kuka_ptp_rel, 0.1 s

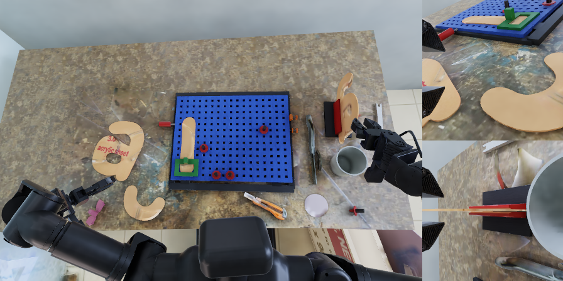R joints 77 -81 -87 -115 69 -46 29, 474 -474 215, 71 -5 -70, 7 100 0, 30. L joints 36 130 -51 -92 -31 -8 74, 279 511 96, 53 -61 -60, -20 59 -78, 43. Camera 145 -14 1127, 28 9 -95, 1 -100 -9

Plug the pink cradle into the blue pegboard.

R: GRIP(29.4)
L: PTP_REL {A1 1.09, A2 -1.38, A3 -0.92, A4 4.18, A5 -5.67, A6 4.04, A7 2.02}
L: GRIP(41.7)
